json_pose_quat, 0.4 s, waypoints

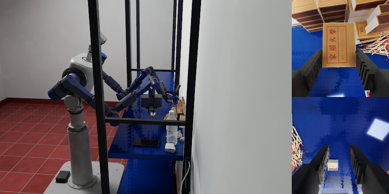R 501 -47 81, -4 26 -97, -99 -14 0, 25. L 614 170 102, 49 -7 -87, -13 -99 1, 36. Camera 641 -1775 836, -10 93 -34, 99 10 0
{"right": {"position": [0.501, -0.047, 0.081], "rotation": [0.085, -0.749, 0.649, 0.098], "gripper": 0.025}, "left": {"position": [0.614, 0.170, 0.102], "rotation": [0.022, 0.965, -0.062, 0.255], "gripper": 0.036}}

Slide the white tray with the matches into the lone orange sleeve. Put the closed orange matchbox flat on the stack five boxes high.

{"right": {"position": [0.502, -0.048, 0.081], "rotation": [0.085, -0.750, 0.649, 0.097], "gripper": 0.024}, "left": {"position": [0.660, 0.182, 0.112], "rotation": [0.002, 0.967, 0.001, 0.256], "gripper": 0.029}}
